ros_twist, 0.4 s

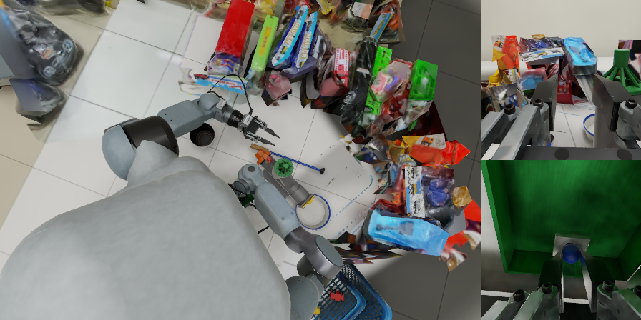R 68 54 24, -40 -11 -91, 26 -97 0, 17. L 335 157 286, 47 -87 12, -88 -48 0, 33. Camera 109 29 1191, 8 14 -99, 86 -51 0

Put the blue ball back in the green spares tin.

right_twist: {linear: {x: 0.000, y: 0.000, z: 0.000}, angular: {x: 0.00, y: 0.00, z: 0.00}}
right_gripper: {position: 0.032}
left_twist: {linear: {x: 0.000, y: 0.000, z: 0.000}, angular: {x: 0.00, y: 0.00, z: 0.00}}
left_gripper: {position: 0.034}
